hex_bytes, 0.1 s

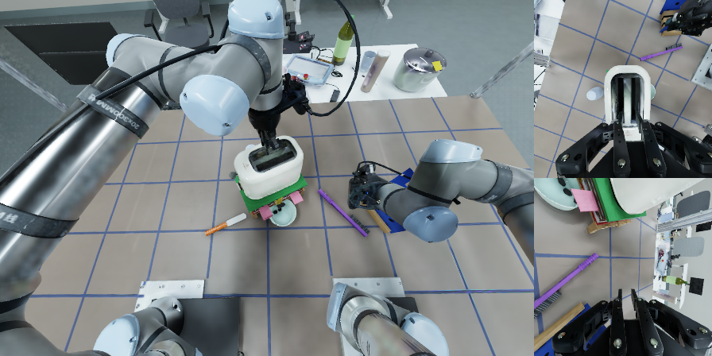R 287 600 273, -4 74 67, -4 -67 74, 21. L -20 444 304, 0 100 0, 43 0 -90, 29. Camera 810, -4 91 42, 100 5 0

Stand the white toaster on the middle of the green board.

done
